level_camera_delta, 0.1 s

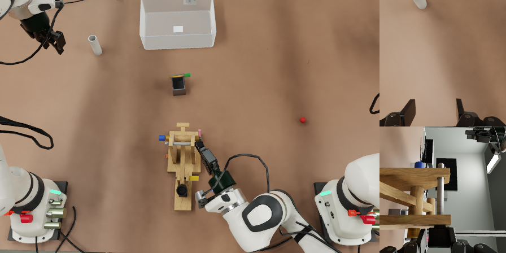R 24 960 375, -48 -2 88, -3 -100 -4, 34. L -458 824 669, 1 100 0, 91 -1 -41, 54. Camera 1154, -1 91 42, 100 1 0

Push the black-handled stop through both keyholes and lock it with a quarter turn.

R502498502501500501511 L500500500500500500499
